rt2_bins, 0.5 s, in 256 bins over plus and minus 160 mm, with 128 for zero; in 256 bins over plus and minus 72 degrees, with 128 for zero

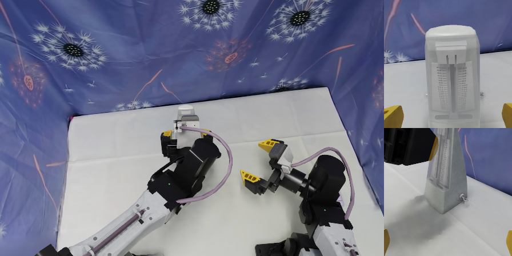R 245 -137 149, 64 74 -23, 76 -66 -2, 93. L 329 41 170, 89 -2 -46, -3 -100 -2, 80. Camera 39 46 796, 44 -3 -90, -8 -100 -1

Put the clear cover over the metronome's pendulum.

0 128 128 128 128 128 128 1 117 128 133 128 128 128 38
